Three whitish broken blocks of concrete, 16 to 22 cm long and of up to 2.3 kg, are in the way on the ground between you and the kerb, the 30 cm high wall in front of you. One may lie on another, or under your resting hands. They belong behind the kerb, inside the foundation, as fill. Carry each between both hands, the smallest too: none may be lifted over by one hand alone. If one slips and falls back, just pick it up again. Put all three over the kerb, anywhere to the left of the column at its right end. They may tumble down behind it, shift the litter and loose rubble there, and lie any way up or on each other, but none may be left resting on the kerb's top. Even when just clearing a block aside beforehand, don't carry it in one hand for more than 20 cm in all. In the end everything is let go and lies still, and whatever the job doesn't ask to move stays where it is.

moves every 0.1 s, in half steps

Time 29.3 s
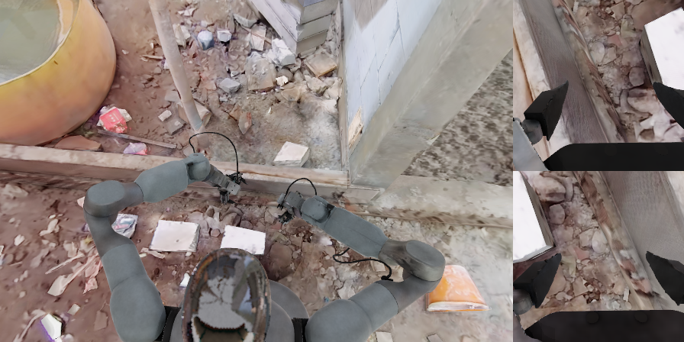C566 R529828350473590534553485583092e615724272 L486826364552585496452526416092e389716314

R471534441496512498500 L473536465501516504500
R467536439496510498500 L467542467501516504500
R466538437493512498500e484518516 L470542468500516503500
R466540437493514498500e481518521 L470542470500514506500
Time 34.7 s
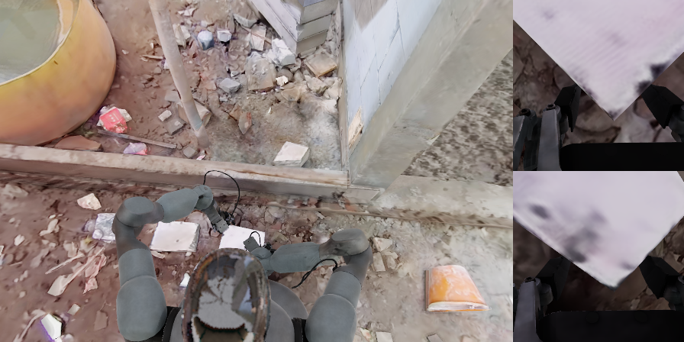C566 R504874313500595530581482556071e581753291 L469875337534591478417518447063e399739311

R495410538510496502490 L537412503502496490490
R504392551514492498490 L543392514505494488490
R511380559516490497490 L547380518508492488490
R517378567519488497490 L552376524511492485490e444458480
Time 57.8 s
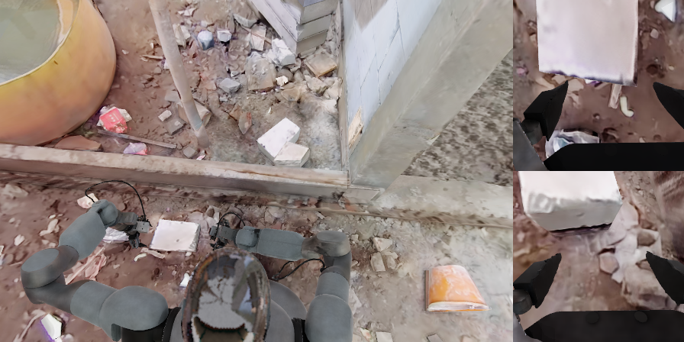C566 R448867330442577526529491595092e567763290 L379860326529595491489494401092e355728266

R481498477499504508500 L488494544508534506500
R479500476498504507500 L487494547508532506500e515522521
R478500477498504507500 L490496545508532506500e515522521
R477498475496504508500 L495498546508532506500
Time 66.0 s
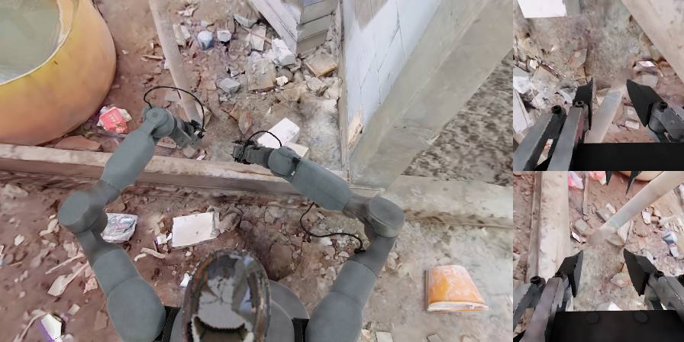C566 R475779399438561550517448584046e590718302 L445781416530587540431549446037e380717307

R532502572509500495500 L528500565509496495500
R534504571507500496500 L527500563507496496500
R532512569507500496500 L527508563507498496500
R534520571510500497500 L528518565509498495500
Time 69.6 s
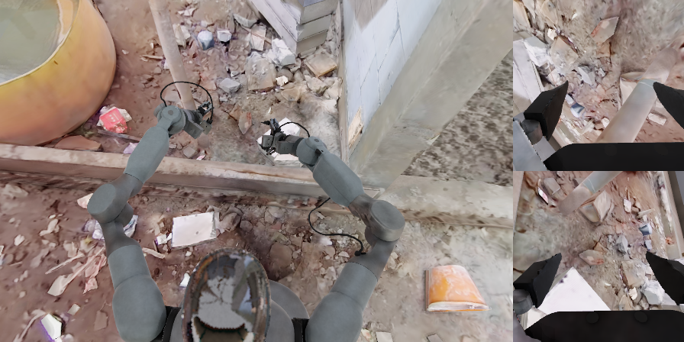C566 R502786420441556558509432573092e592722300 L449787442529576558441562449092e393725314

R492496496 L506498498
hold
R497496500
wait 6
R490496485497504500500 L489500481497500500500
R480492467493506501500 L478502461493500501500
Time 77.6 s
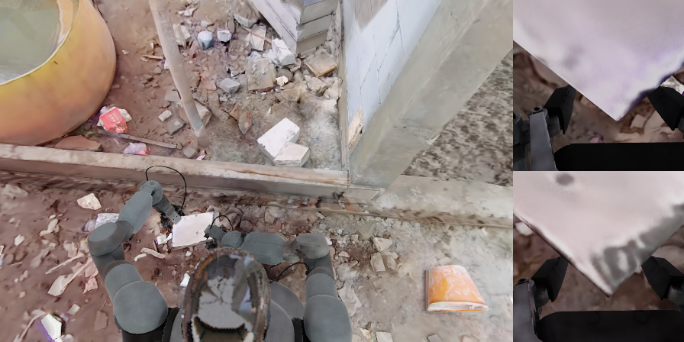C566 R445882331458586530557499582075e551768289 L405882346519597483434500424073e382751291

R470480505501500507494 L533502496499502493487e506498508
R465476506502498509494 L536502496499502493494
R461472507502498509494 L540502498499504493494
R457468508502498509504 L544502497499504493494
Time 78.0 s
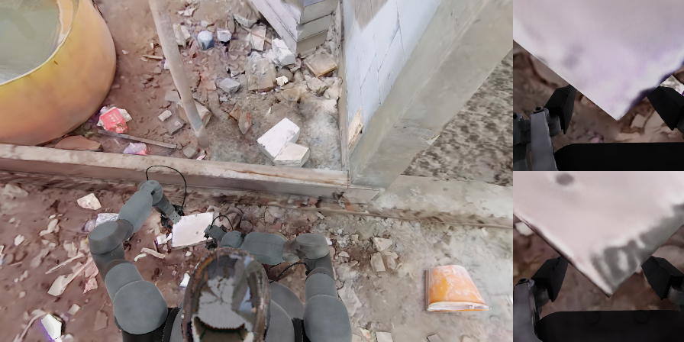C566 R445882331459586530558499582075e551768289 L405882346519597483434500425073e383750291

R451464510503498510500 L544500500501502492504
R448460513505498512500 L547498503501502492500
R443452514505498512500 L551494502501502492500
R441444513505498512500 L555488500501504492500
R445430512505498512500 L557472502501504489500
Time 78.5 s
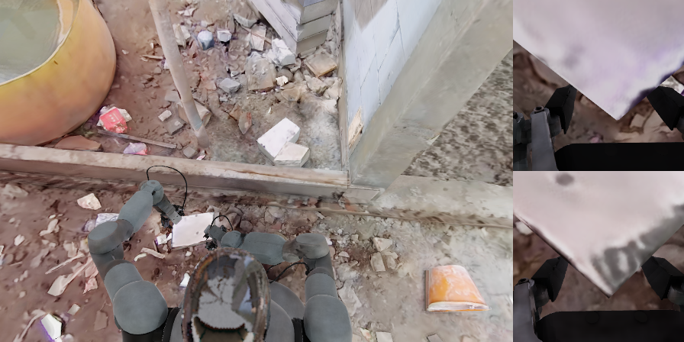C566 R445881330459587529558499582075e551767289 L405881346518597483434499425072e381749291

R446416514506496513500e511492507 L555458503502504487500
R457394518507498512500e526486509 L562432508505502488500
R469382519509500511500 L571414510507502486500
R481364521513498510500 L581392513510504484500
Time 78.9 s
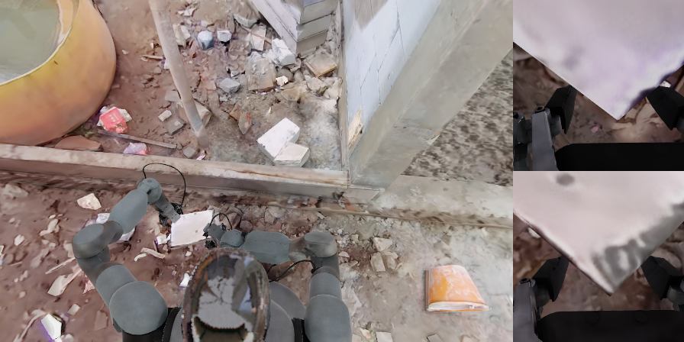C566 R447869330460586531557497582074e558765290 L406869346518597485435501424072e373743287

R492352522516498507500 L588380512514504483500
R502348524519498505500 L594372515517504483500
R506350526521496506500e548442533 L595374514517504483504
R507350530522496505500e543434539 L595374520519504482500
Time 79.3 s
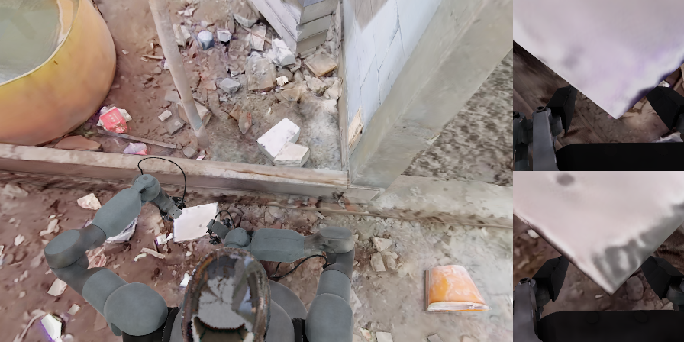C566 R456847333463584540557486581074e570757293 L415848348523597496435512425071e363733280

R510350536525496502500 L595374522519504482500
R509354545525496502500 L591374531519504482500
R508358550524496503504e530430532 L588376536521506482500
R504358564524496503500e524418540 L584376550521504482500
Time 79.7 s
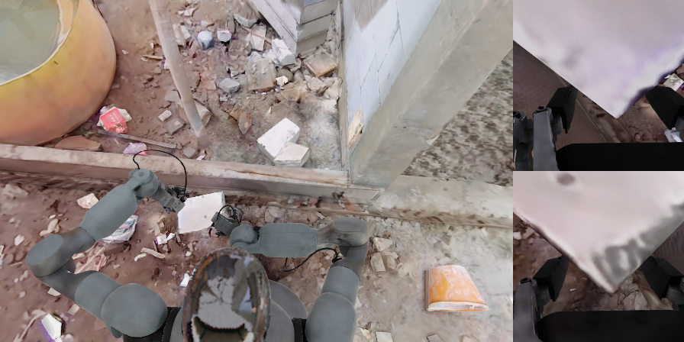C566 R464826340467580549555474580074e577745298 L423827355528596508437524427070e359726276

R505362574525496502500 L581378560520504483500
R503370584525494502500 L579386569518504485500e509504516
R501374588523494502500e514408532 L577390573518502485504e514510522
R500378597521494503500e511396535 L578396581517502483500
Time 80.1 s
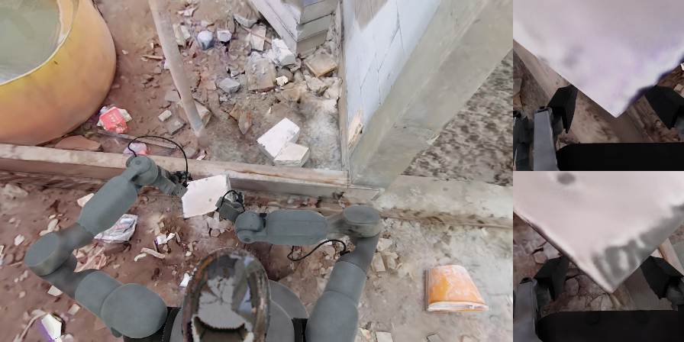C566 R471809355469576557551463577073e582730303 L429809369531593519439535429070e360725279

R498380601519492505500 L576400585516502484500
R499388605519490505500 L579404588514500486500
R502392608519490505500 L583404589514498486500
R497406596518492506500e500410513 L580418579512500487500
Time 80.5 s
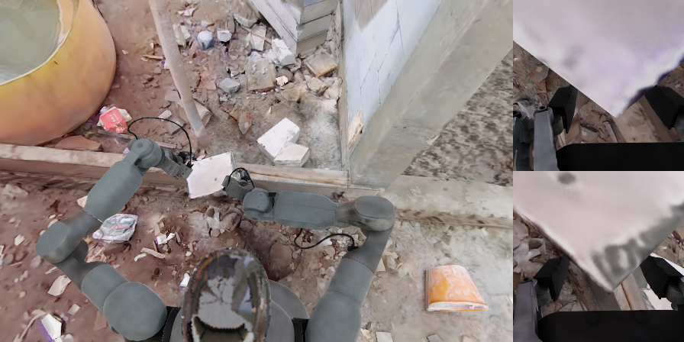C566 R477795373468572561547456576073e586715306 L435795386532591527443541429069e365726287

R490418581516492507500e492414515 L575430567512502487500
R484424574515490506500 L571438560510502487504
R474434553512492508500 L560448541508504488500
R474434556514492507504 L564448545509504489500
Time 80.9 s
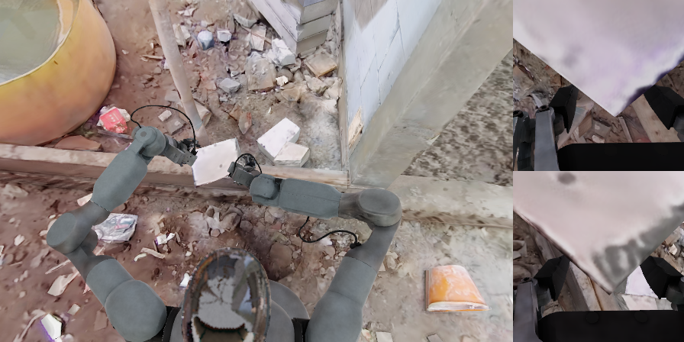C566 R482790385467570563545453576073e585703307 L439790396532589531445545429068e370726294

R474436566514490507500e478438511 L568450555509502489500
R480430579516490507500e473432512 L575444567512502487500
R470434557514490507500 L566450547510504487500
R467442557514490507500 L568458547511504488500
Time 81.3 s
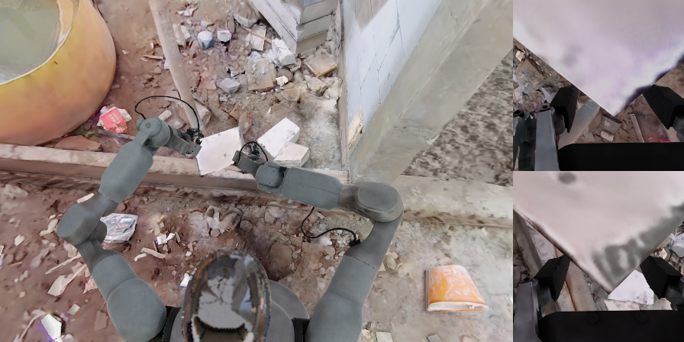C566 R486787396466568565542450575072e583696308 L442787406532588536448548430068e376726300

R466446568516488507500 L571462560511504488504
R472444581518488506500 L580456571514504486500
R464446557515490508500 L572458549511504488500
R459454553515490508500 L572466549511506488500
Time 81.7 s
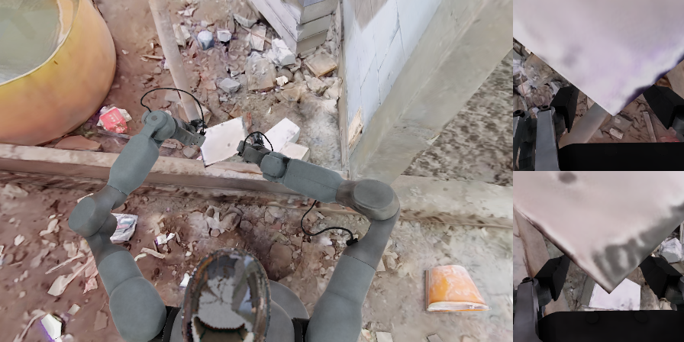C566 R489785408466565567540445573072e581696309 L446786418532585541450552431067e383727306

R458462564516488507500e467502517 L577476561515506487500
R458464574518488506500 L582478570517504486500e558516535
R450462550515488508500 L576472546511506488500e546512527
R449468548515488508500 L579480544511506485500
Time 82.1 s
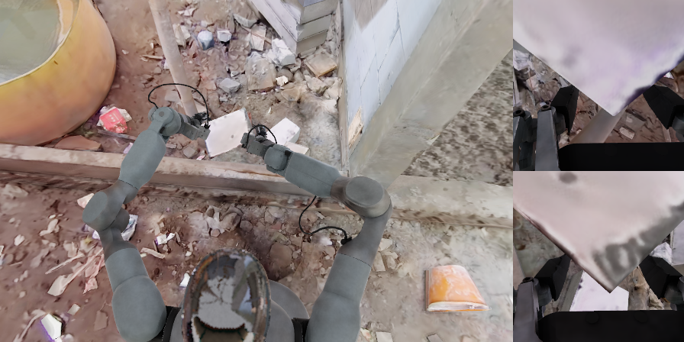C566 R492788420465562571537440571072e576698311 L448788429532582547452557433067e390729311

R445476559518486509500 L582488554514506486500
R449482569519486507500 L588492562517506486500
R444474545515488508500e472534510 L585484539512508487500
R440480540515488508500e471542509 L585490533512508487500
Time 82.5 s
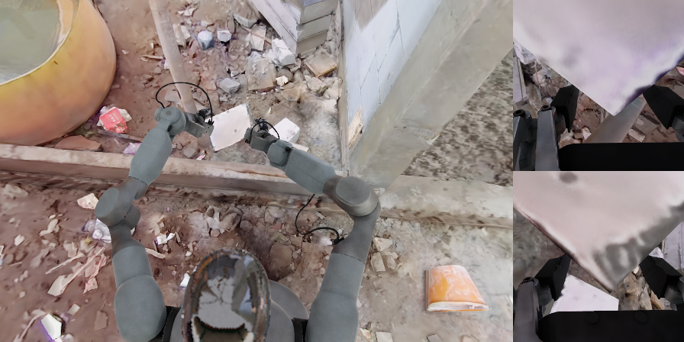C566 R495792431464557574534434567072e571706313 L451793439532579553454562436067e397731314

R436490546516486510500 L587502542515508487500
R439502552516486510500 L593512545517506486500
R433486533513486510500 L588498527511508485500
R430494525513484510500 L587504516511506485500
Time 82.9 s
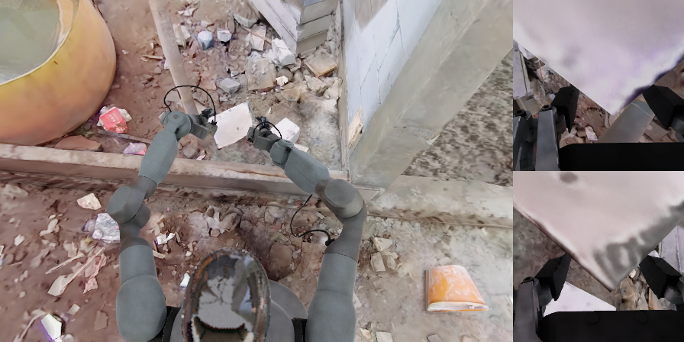C566 R496800439463553576532431565072e566714315 L452801446531575558457566438066e403734316

R427506528516482510500 L588514517515504487504
R428524526516482510500e436576499 L593530514515504487500
R428506514513486510504e451558497 L593510505510508487500
R437496509509488511500 L581498503510508487500
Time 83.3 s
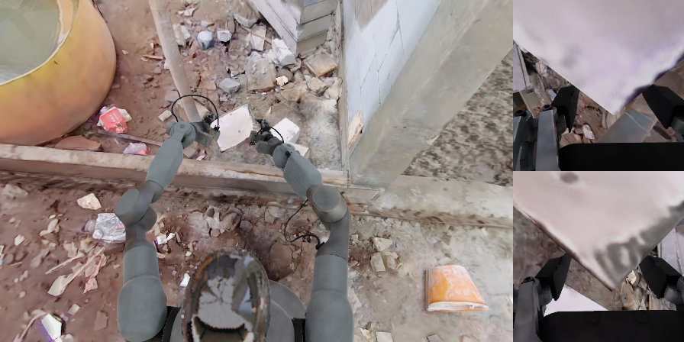C566 R497811444459548577528426561071e558728314 L452812448529571564460570441066e407739315

R444492511511488509500 L566496504512504487500
R472490508509492508522 L536490506508502491527
R498486501505496506522 L515476508505504493527
R522474508504500505517 L495460519506502495520
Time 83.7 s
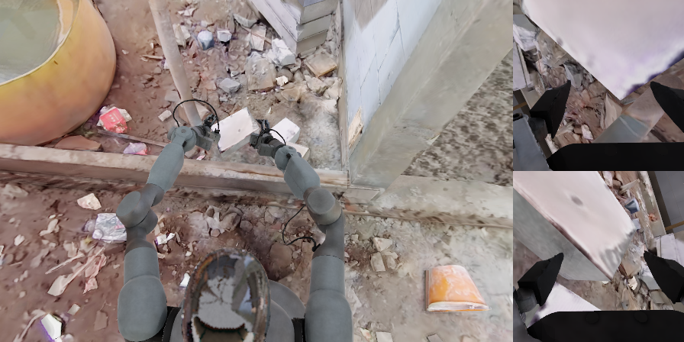C566 R496813444455545577528425560090e555732313 L453815448530569566462572442089e407741314

R500500500500500500505 L500500500500500500506
R500500500500500500500 L500500500500500500500
R490498498 L508514491
R504490505 L503496503
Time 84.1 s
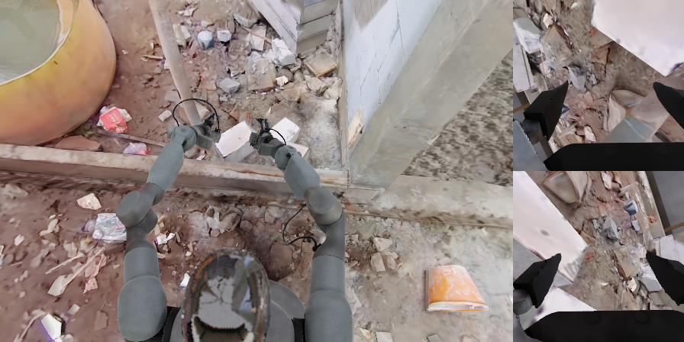C566 R495812444454545577528425560092e556731313 L454815448531569566462572443092e407741314

R509494505
R516472500 L490474501
R523448496 L484448500
R518416485 L484414490
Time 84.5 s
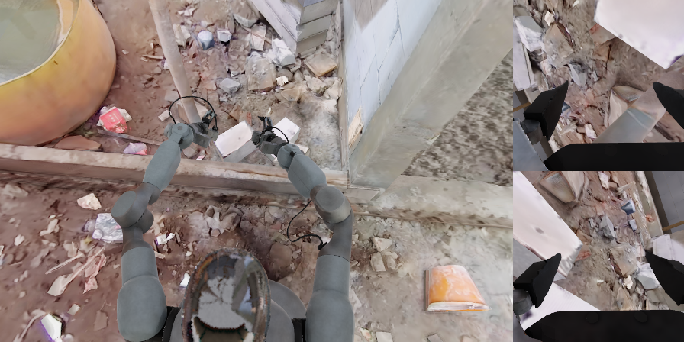C566 R499806443455545577528425560092e563725313 L451809448530569566462572442092e403739313

R505404469 L491398474
R492402450 L501396455
R487408438e585446473 L506400442
R487436448e563472476 L512430448
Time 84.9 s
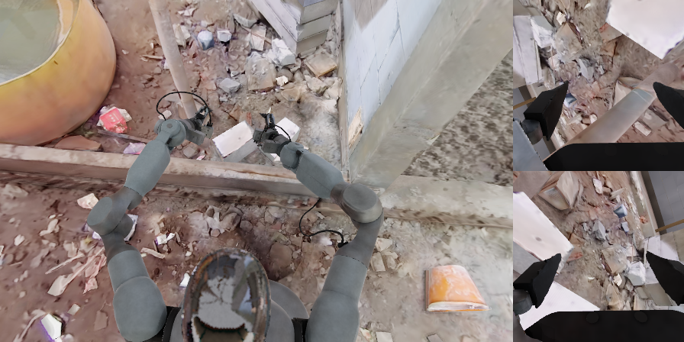C566 R499789434455545577528425560092e578713310 L449790439530569566462572442092e389735307

R486458462 L510460463
R495482481 L508486478
R502490496 L501496492
R505494503
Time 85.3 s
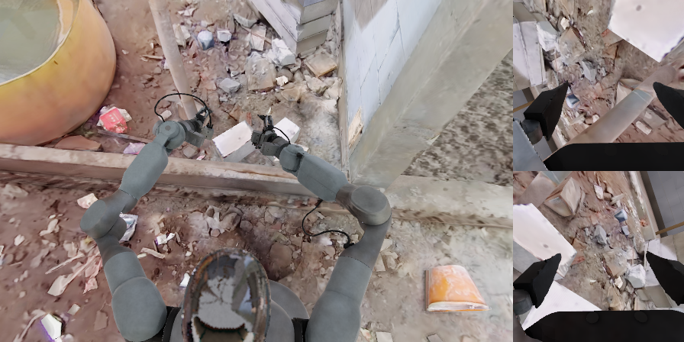C566 R497786430454545577528425560092e582711308 L450786436531568566462573443092e386735305

R507494505
R504496505
hold
hold
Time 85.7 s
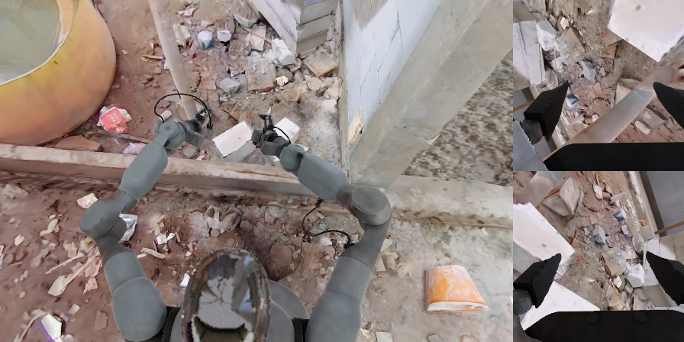C566 R498785431454544577528425560092e582711308 L450786436531568566462573443092e386735305

hold
hold
hold
hold
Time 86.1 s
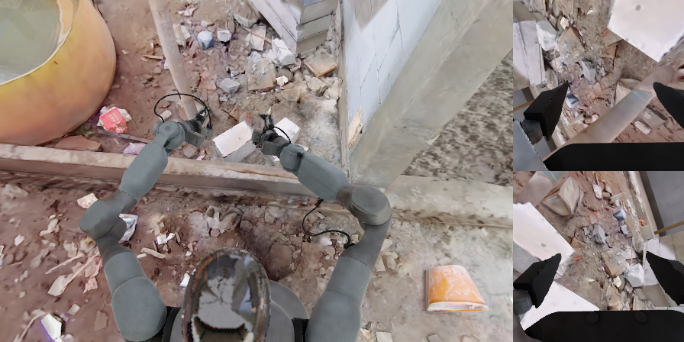C566 R498785431454544577528425560092e582711308 L450786436531568566462573443092e386735305

hold
hold
hold
hold
